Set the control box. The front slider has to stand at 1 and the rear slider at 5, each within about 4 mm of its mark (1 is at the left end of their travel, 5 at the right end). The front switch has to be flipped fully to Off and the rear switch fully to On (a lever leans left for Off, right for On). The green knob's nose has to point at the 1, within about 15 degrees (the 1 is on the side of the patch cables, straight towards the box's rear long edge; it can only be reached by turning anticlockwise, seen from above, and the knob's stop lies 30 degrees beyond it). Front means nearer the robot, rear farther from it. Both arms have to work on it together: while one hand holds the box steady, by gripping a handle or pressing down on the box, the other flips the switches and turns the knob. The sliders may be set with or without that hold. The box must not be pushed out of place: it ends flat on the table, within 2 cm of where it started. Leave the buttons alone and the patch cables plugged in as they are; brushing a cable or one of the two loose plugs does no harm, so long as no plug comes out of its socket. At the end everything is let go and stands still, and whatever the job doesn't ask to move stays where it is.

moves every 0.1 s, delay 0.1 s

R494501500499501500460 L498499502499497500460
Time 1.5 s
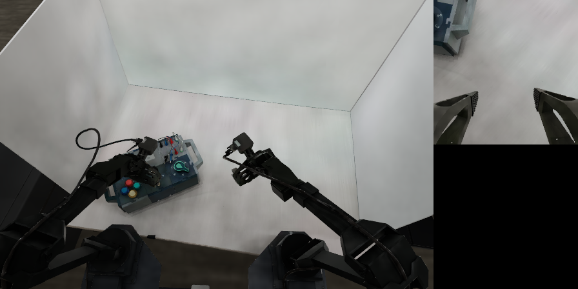C560 R526699343481587545417510445068 L439711336506597522408497539068

R488503501498501499460 L497498504498495499460
R475503502497502499460 L494496509497490498460
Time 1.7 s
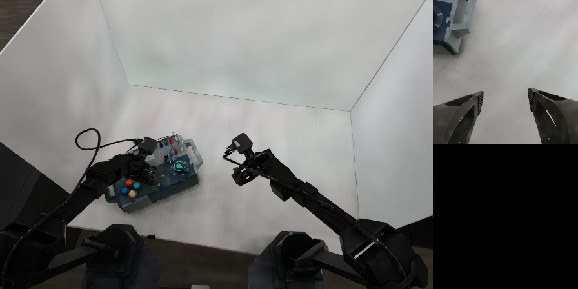C560 R525700342482588543417510445035 L439712336506598520407498537036

R466502504496503499465 L492493514497486498464
R459502505495503498477 L489493517497482498476
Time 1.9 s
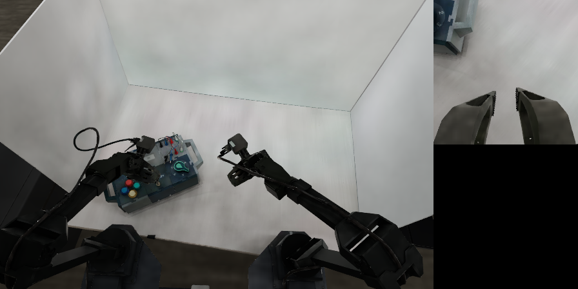C560 R519702342483590541416508447006 L437712337505598518404500529007

R456502506495503498494 L489493518496482498493
R455503506495503498500 L488495519496482498500
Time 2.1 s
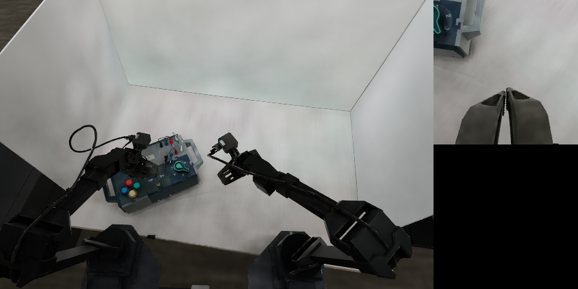C560 R512703343486592537415508448000 L435711339504599515401501517000

R455502506495503498500 L488495518496481498500
R454502506495504498500 L488496518496481498500
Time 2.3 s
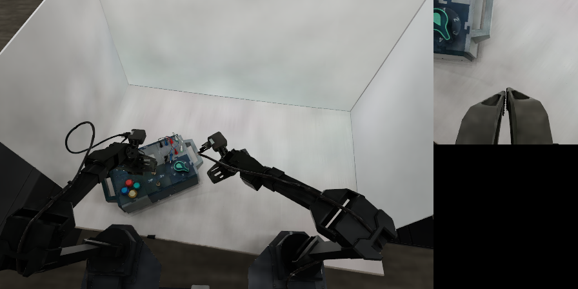C560 R505705343488594533414507449000 L433711342503599512400503505000

R455502506495505498500 L488497518496481499500
R455501506496504498500 L488498519496481499500
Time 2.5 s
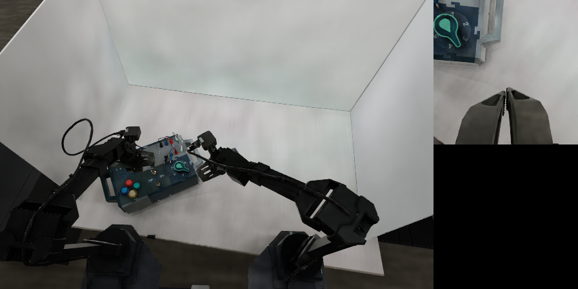C560 R497707344491595530413507451000 L431711344503600509400504493000

R455501506496504499500 L488499519497481500500
R454502505496504499500 L488501519497482500500
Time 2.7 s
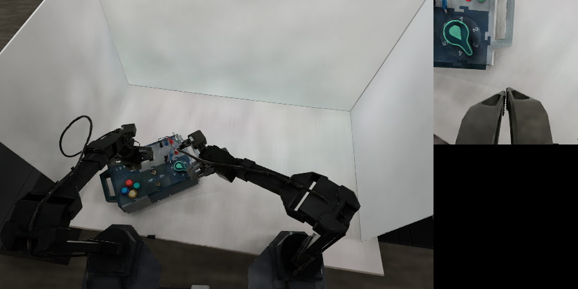C560 R490709344493596526412507453000 L429712347502600506402504480000

R454502505495505499500 L488502519497482500500
R457503505495505499500 L488508517497483500500
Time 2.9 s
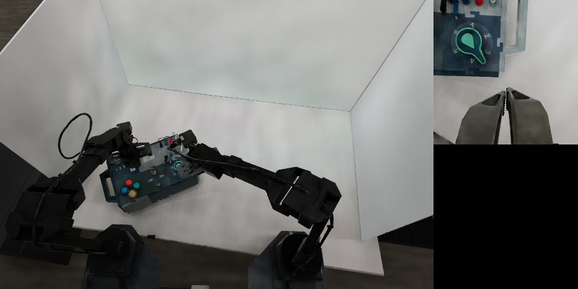C560 R482711345496597523411507455000 L427713349502600503405503469000

R460502504496504499500 L489513516498485501500
R473502504499503500500 L493515512500491501500
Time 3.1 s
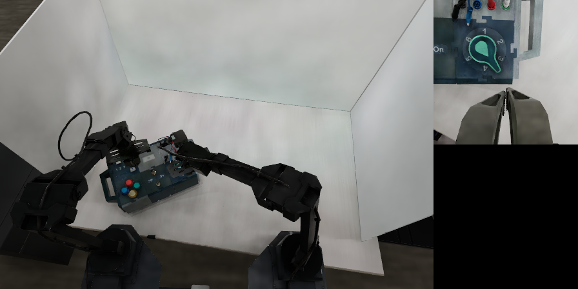C560 R476713345498598519410507456000 L425716351501600500409501459000

R484502503 L497514509501497501500
R491496504 L499507507
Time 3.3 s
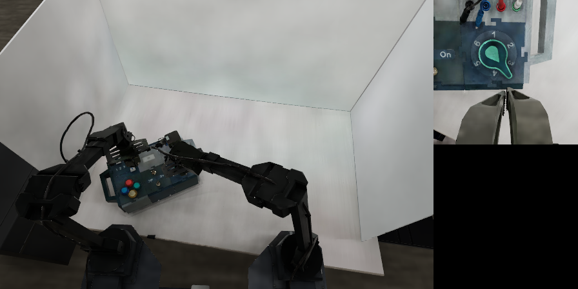C560 R473716345499598518410507457000 L424719352501600500410501456000

R494493505 L500501505
R495490505502501502500 L499498503
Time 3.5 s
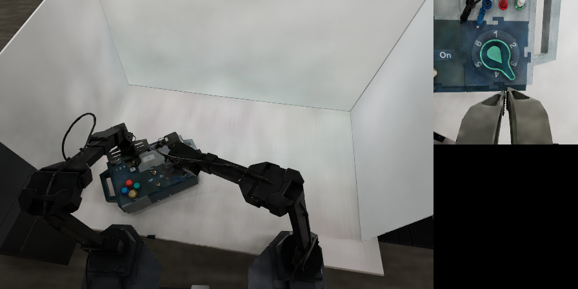C560 R473716345500598518410507457000 L424721352501600500410501456000

R495489505502501503500 L500497503
R495489504502501503500 L500497503
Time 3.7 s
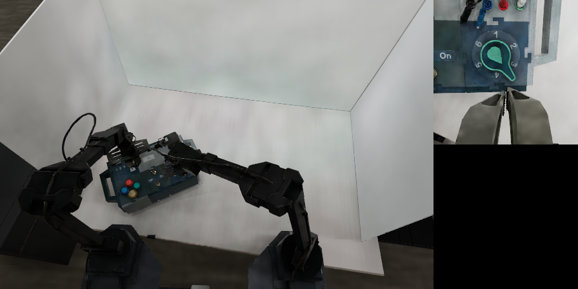C560 R473717345499598518410507457000 L424721353501600500410501456000

R496489504502501503500 L500497503
R496489504 L500497503
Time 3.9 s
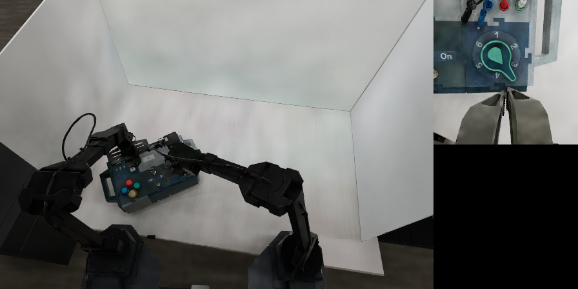C560 R473716345499598518410507457000 L424721352501600500410501456000

R496488504502501502500 L500497503
R497489504 L500497503
R497489505 L499497503
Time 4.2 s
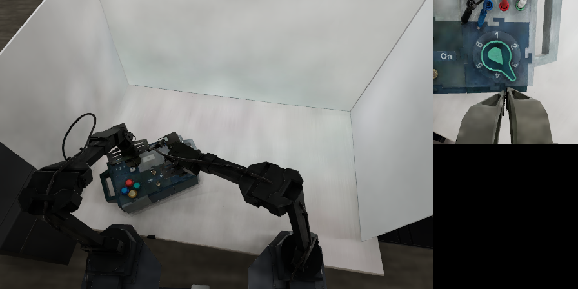C560 R473717345499598517410507457000 L424721353501600500410501456000

R496488504502501503500 L500497503
R496488504502500503500 L500497503
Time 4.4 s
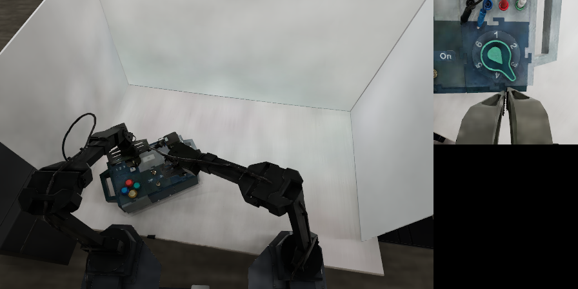C560 R473717345499598517410507457000 L424721353501600500410500456000

R497489505502501502500 L500497503
R497488504502501502500 L500497503
R497488504502501502500 L500497503
R496488504502501503500 L499497503
R496488504502500503500 L500497502
R497488505502501502500 L500497502
R497489504 L500497503
R496488504502500502500 L500497503
R496489504502500502500 L500497503
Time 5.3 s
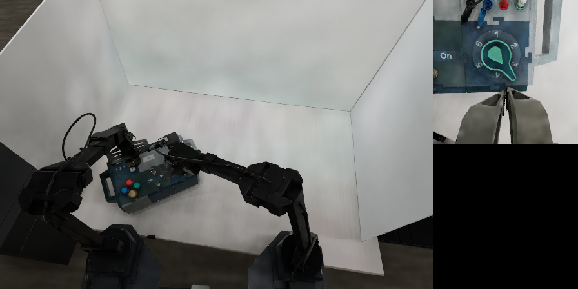C560 R473717345499599517410507458000 L424721353501600500410500456000

R496489504502500502500 L500497502
R496489505502501502500 L500497502
R496489504502501503500 L500497503
R496489504502500502500 L500497502
R497489504502500502500 L500497502
R497489504502500502500 L500497502
R497489504502500502500 L500497502
R497489504502501502500 L501503502
R497489504502501502500 L501509501500501500500
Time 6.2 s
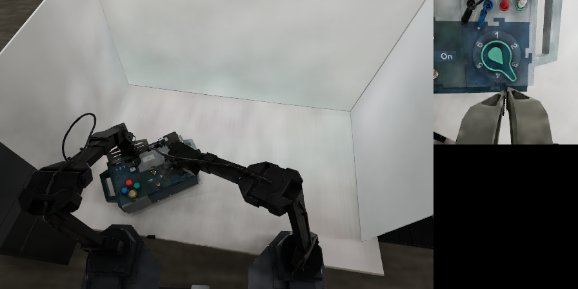C560 R472716345499599517410507458000 L424721353501600501410501456000

R497489504502500502500 L500514499
R497489504 L498515497
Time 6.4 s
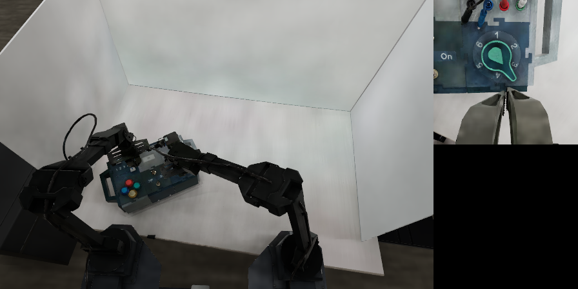C560 R473716345499599517410507458000 L424723353501600501410501456000

R497488504502500502500 L493509495
R497488504502500502500 L488503493500500500500
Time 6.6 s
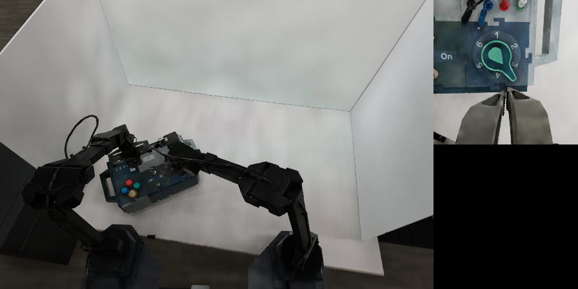C560 R473716345499599517410507458000 L423725353500600501410501457000

R497489504502501502500 L478500488
R497489504502501502500 L470499484
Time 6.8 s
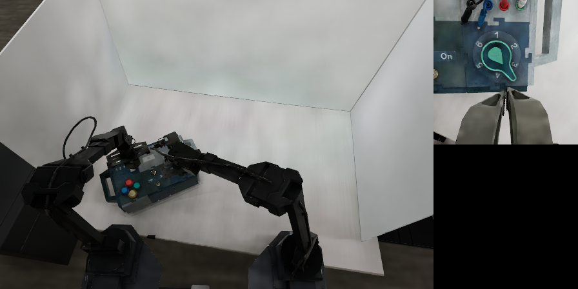C560 R473716345499599517410507458000 L420725352500600500410500457000

R497489505502500502500 L466497483
R496489504502500502500 L466498482
